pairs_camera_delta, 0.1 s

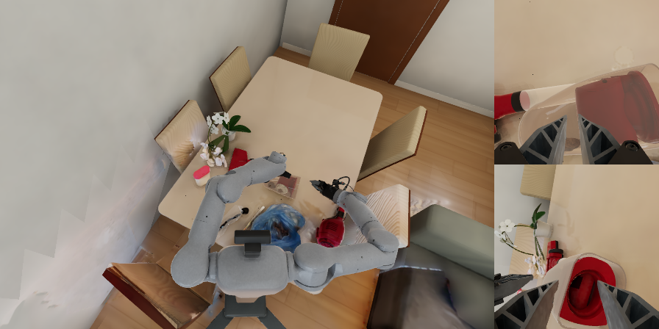R 348 101 1406, -64 -34 69, 48 53 70, 35. L 169 51 1422, 17 19 97, 86 46 -24, 10. Camera 1389, 2 -50 -86

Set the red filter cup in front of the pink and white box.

R: position x=-17 y=+22 z=+11 rotation rx=-6.4 ry=-12.1 rz=+5.2 grip=-1 | L: position x=-1 y=+3 z=+1 rotation rx=-0.3 ry=-0.1 rz=+0.0 grip=-1
